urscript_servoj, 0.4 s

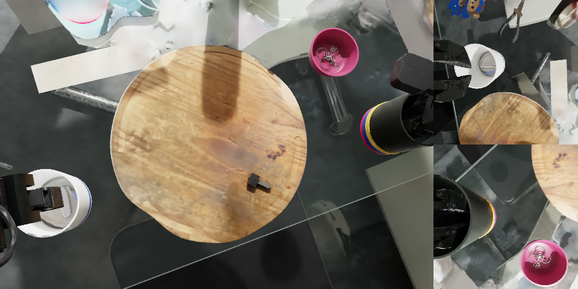R joints -54 -76 101 -121 -63 52 -10, 194 -353 83, 1 0 -100, 78 -63 1, 13. L joints -22 78 -45 -119 132 53 54, 250 282 197, -1 -12 -99, -11 -99 12, 14. Camera 203 141 867, 7 -18 -98, -32 -94 15
servoj([-0.9338, -1.3306, 1.7549, -2.1041, -1.0947, 0.9108, -0.1798]) # right
rq_move(220) # right
servoj([-0.3920, 1.3614, -0.7923, -2.0837, 2.2973, 0.9238, 0.9486]) # left
rq_move(217) # left

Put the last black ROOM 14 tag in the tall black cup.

servoj([-0.8862, -1.2579, 1.7790, -2.0018, -1.0705, 0.8537, -0.1842]) # right
rq_move(187) # right
